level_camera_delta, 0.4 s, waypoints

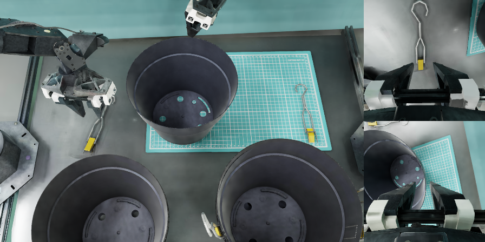R 15 560 512, -37 92 -11, 25 21 94, 27. L -229 687 372, 8 98 -19, 97 -12 -20, 38. Camera 767, -2 89 45, 100 2 0

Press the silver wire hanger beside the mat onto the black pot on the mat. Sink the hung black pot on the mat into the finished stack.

R500500500500500500501 L497540487465507522501
